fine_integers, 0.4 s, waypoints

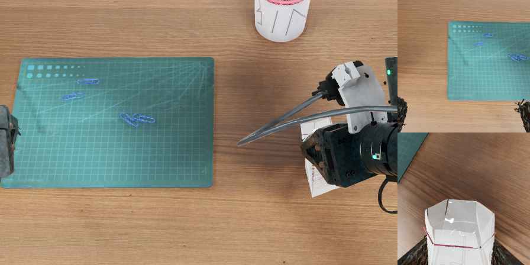R 337 -118 63, 45 45 -77, 47 -85 -23, 48. L 276 276 199, 69 0 -72, 1 -100 2, 92. Camera -22 7 715, 50 5 -87, 4 -100 -3
33744,-11751,6313,-25904,-5531,-8063,4755,27643,27597,19943,29061,281,11646,9246

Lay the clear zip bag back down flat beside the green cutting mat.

34493,-13499,5916,-28704,-2360,-6403,4276,27172,27930,19360,29152,195,11752,9297
